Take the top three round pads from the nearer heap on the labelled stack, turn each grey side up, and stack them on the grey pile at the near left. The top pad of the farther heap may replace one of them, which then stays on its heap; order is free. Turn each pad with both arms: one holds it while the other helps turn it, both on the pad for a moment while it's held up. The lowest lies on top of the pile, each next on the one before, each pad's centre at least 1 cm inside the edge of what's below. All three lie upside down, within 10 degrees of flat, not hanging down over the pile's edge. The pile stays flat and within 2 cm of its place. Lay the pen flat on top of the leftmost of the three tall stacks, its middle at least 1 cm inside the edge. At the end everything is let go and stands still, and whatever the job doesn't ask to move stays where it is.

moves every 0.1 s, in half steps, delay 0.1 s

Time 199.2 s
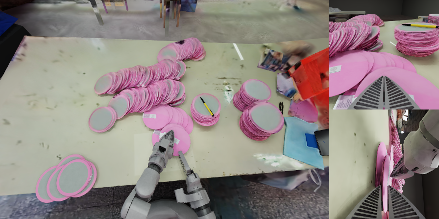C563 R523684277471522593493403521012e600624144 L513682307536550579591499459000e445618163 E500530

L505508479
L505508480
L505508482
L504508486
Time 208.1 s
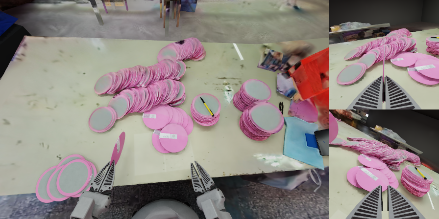C563 R535659261475539589583462540012e613617123 L442650262515540591596517477002e396610106 E500530

L383542427515528579500e450392440
L385546425513526577500
L387548425513526577500
L385554427513522579500
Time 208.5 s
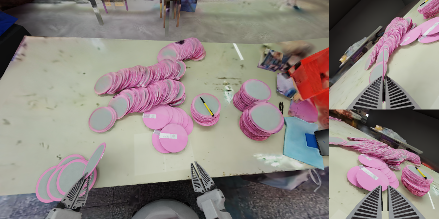C563 R536659261475539589583462541012e613617123 L418653250510533594565569468002e385589095 E500530

L383562427511520578500
L394566438508518570500
L402570448507514562500
L428564465506510545500e505528505
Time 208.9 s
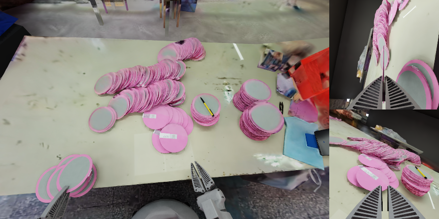C563 R536659261475539588583462541012e613617123 L397664237507529595517594470002e383581094 E500530

L446550482506506531500e510540503
L470534498506500513500
L483522506
L493508509
